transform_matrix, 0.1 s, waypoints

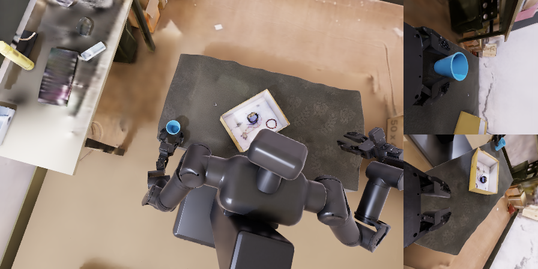R 325 -435 261, 35 44 -83, 78 -63 0, 34. L 187 425 39, 95 1 -32, 1 -100 0, 63. Camera -11 201 1403, 15 4 -99, 26 -97 0
right matrix: 0.516 0.780 0.354 0.325 0.645 -0.626 0.439 -0.435 0.564 0.002 -0.826 0.261; gripper: 0.034
left matrix: 0.320 0.007 0.947 0.187 -0.001 -1.000 0.008 0.425 0.947 -0.004 -0.320 0.039; gripper: 0.063

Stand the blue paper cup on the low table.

right matrix: 0.524 0.772 0.360 0.325 0.638 -0.636 0.435 -0.436 0.565 0.002 -0.825 0.261
left matrix: 0.318 0.009 0.948 0.188 0.002 -1.000 0.008 0.425 0.948 0.000 -0.318 0.034; gripper: 0.058
